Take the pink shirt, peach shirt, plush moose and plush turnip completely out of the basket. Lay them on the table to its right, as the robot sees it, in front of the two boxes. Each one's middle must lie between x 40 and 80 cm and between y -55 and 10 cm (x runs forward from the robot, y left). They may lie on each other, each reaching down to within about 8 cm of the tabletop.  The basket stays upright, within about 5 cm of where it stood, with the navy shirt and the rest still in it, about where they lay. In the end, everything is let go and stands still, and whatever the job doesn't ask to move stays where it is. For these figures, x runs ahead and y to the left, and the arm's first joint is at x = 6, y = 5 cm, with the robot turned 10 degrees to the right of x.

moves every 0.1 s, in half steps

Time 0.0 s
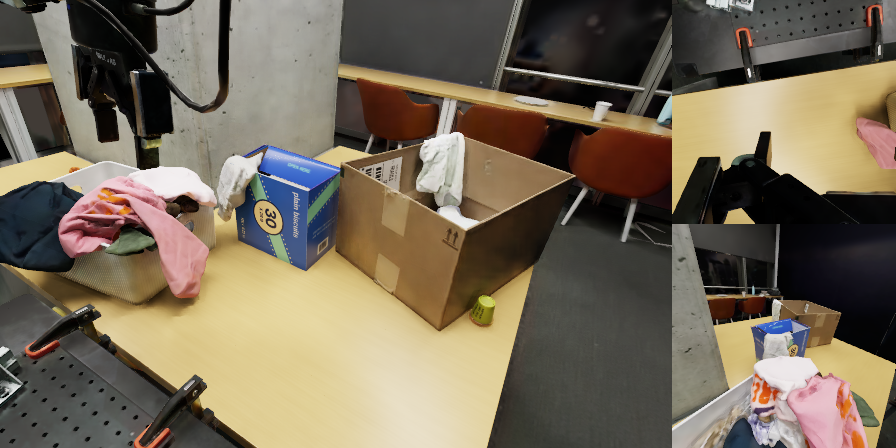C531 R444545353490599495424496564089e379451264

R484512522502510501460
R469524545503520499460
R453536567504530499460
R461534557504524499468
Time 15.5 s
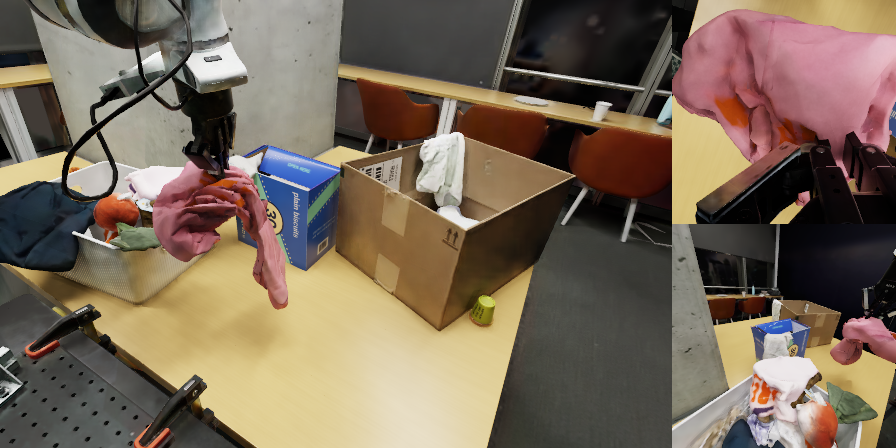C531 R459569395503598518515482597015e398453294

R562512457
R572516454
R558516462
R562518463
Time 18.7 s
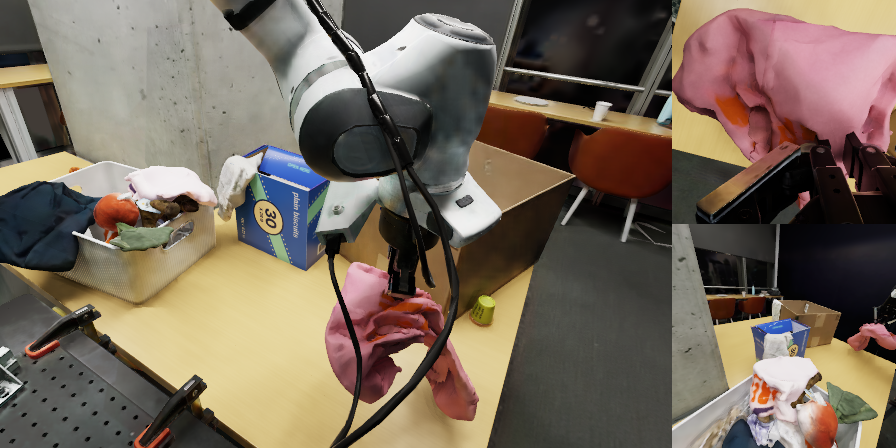C531 R529592354503598519514481597015e431469301

R452596520
R455570517
R448564517
R441562519
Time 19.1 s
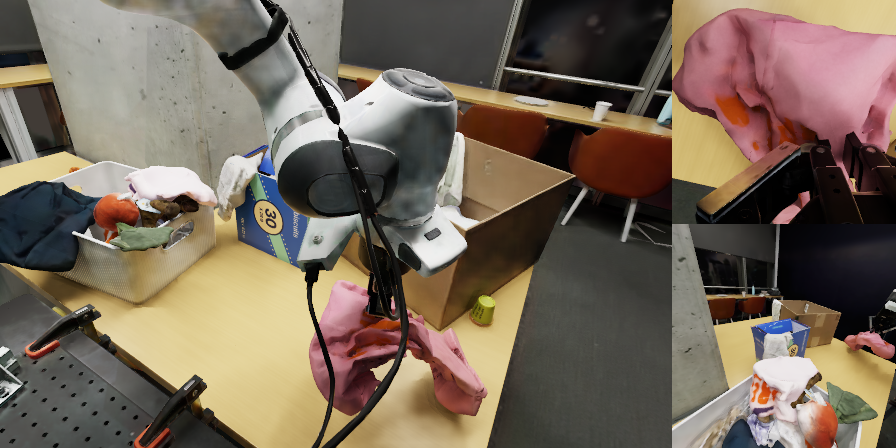C531 R523603357503598519514481597015e433472304

R433568520
R442558517
R440564517
R440568517
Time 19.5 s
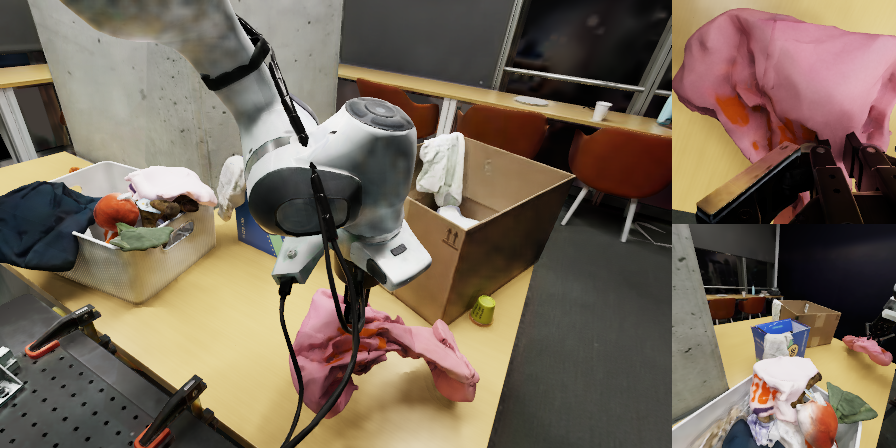C531 R515610360503598519514481597015e433473306

R433576519
R445562514
R445566516
R445566516
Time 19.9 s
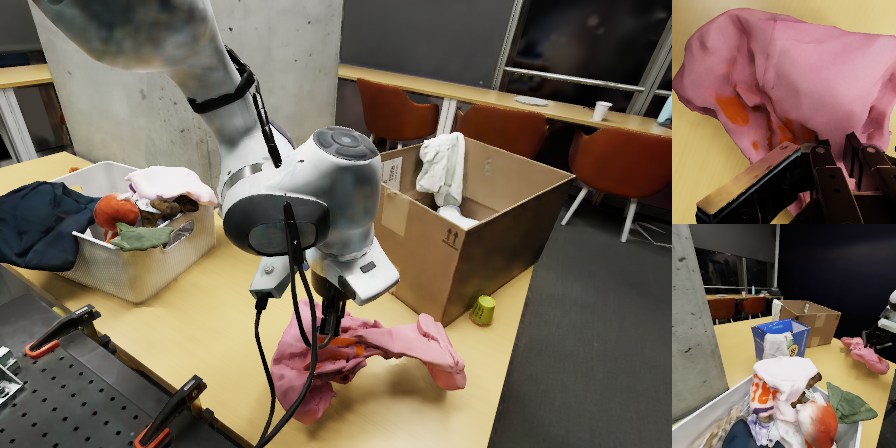C531 R508619363503598519514481597015e434475309

R444566518
R447566515
R452562512
R462554509
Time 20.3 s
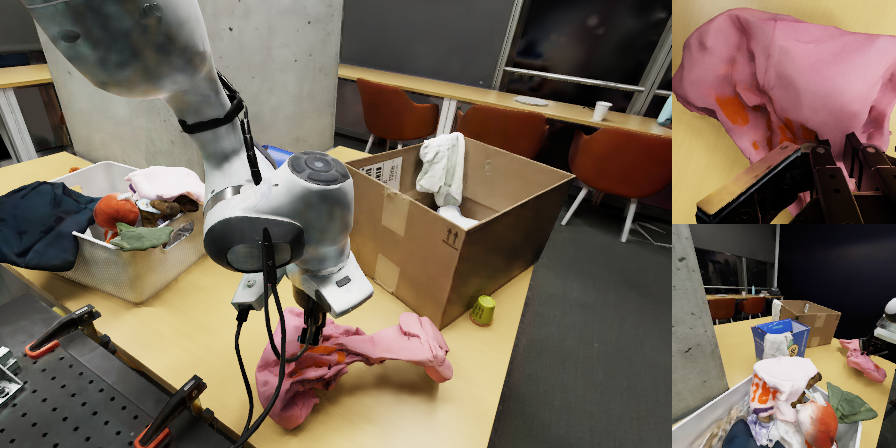C531 R501628365503598519514481597015e436479312

R469544505
R475534500
R477532499
R478530497
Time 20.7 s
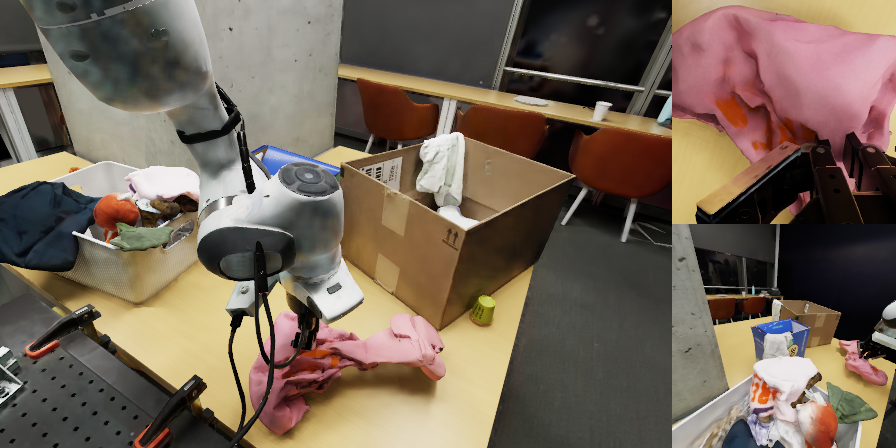C531 R499631366503598519514481597015e437481314

R478530497
R477530499
R477530499
R477530499
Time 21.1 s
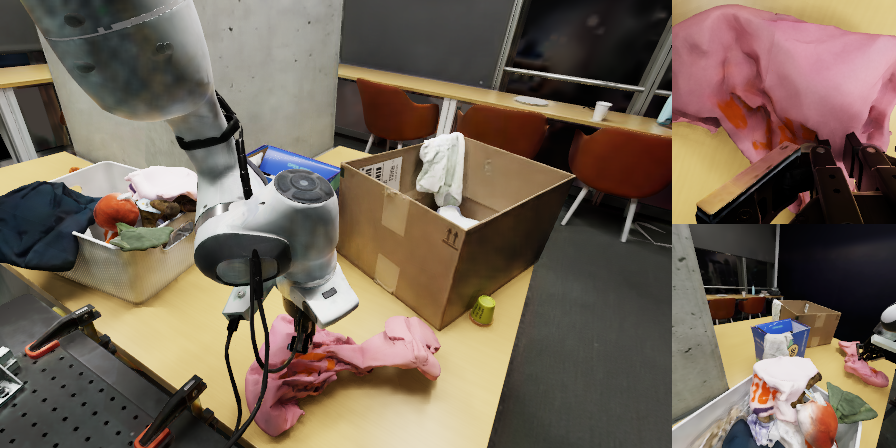C531 R498634367503598519514481597015e438482314

R482524498498500499514
R484520497498500499511
R487514496498498499511
R487512494
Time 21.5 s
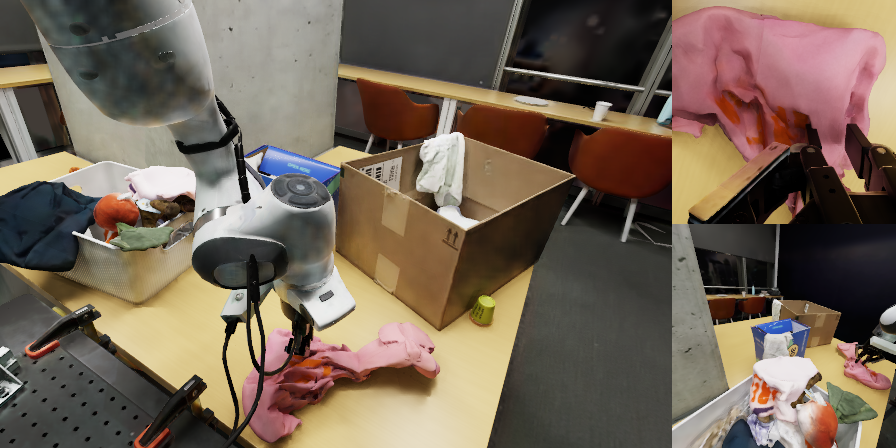C531 R497635367503598519514481597026e438483315

R487512494
R487512494
R489510496
R490508497
